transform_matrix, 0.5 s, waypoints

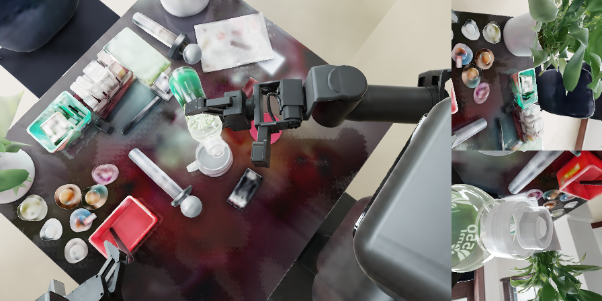R 382 -23 183, 72 62 -30, 36 4 93, 68. L 361 325 247, 79 -23 -57, -26 -96 3, 107. Camera 202 97 870, 12 -15 -98, -79 -62 0
right matrix: -0.595 0.358 0.720 0.382 0.780 0.040 0.625 -0.023 0.195 0.933 -0.303 0.183; gripper: 0.068
left matrix: 0.559 -0.264 0.786 0.361 -0.129 -0.964 -0.232 0.325 0.819 0.028 -0.573 0.247; gripper: 0.107

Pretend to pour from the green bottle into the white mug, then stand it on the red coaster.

right matrix: -0.586 0.214 0.782 0.395 0.809 0.086 0.582 -0.027 0.057 0.973 -0.224 0.166; gripper: 0.027
